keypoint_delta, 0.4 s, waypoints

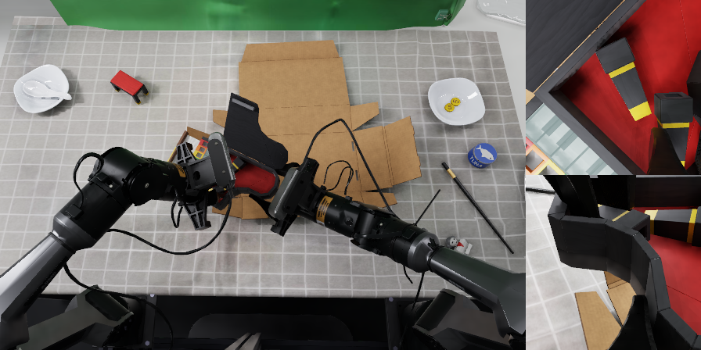R -9 691 230, -77 42 47, 46 -14 88, 55. L -95 670 214, 38 90 20, 26 10 -96, 20. Camera 856, -2 94 34, 100 2 0

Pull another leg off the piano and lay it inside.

R502504500510505513496507487 L498490499503496508504496499
